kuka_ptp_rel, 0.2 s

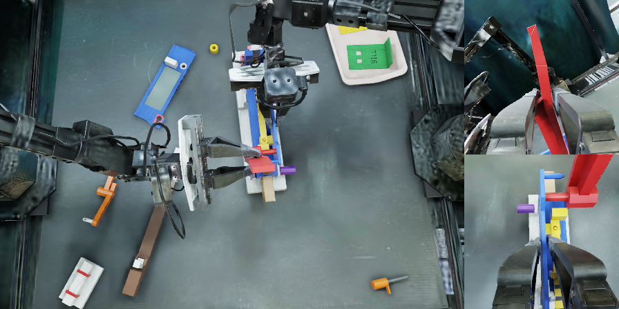R joints -26 21 0 36 91 -125, 48 -74 127, -66 -4 -75, -6 100 0, 5. L joints -7 12 44 -2 -71 33, -51 -29 233, -10 -96 25, -86 -5 -51, 10. Camera -199 8 874, 24 0 -97, -4 -100 -1

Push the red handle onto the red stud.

R: GRIP(0.0)
L: PTP_REL {A1 -0.08, A2 0.21, A3 -0.53, A4 -0.09, A5 0.33, A6 0.05}
L: GRIP(0.0)
